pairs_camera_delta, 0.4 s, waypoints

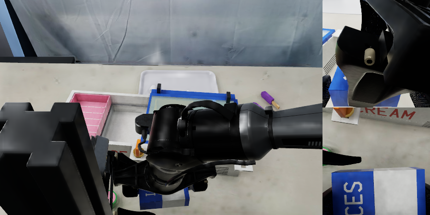R 3 141 526, -5 48 88, 99 -5 8, 88. L -28 156 524, 96 14 25, 9 68 -73, 88. Camera 592, 0 -75 -66

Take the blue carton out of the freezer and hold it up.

R: position x=+1 y=+1 z=+0 rotation rx=+0.1 ry=+0.0 rz=+0.1 grip=-41 | L: position x=+3 y=-4 z=+4 rotation rx=+1.1 ry=-0.6 rz=-0.8 grip=+1
